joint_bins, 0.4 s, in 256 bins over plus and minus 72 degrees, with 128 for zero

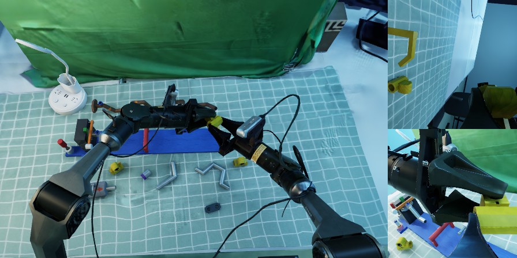R joints 8 89 -41 -56 -51 56, 388 -119 213, 69 71 -16, 64 -70 -33, 44. L joints -29 117 -98 -79 49 2, 413 -92 216, 16 -93 -33, 15 -31 94, 35. Camera 48 -27 902, 43 -3 -90, -3 -100 2

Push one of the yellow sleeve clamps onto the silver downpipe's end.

128 128 128 128 128 128 79 131 124 132 128 131 129 91
